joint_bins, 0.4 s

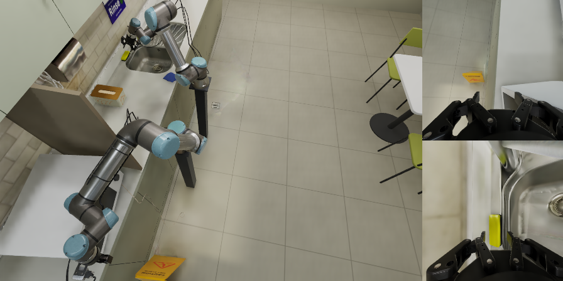R joints 59 -59 103 -162 -73 -118, 714 -497 82, 53 1 -85, -85 -1 -53, 58. L joints 160 -58 73 -118 -94 154, 157 1059 194, 15 19 -97, 98 8 17, 88. Camera -353 928 1293, 10 -47 -87, -98 -21 0

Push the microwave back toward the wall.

128 128 128 128 128 128 169 128 129 129 126 128 128 255
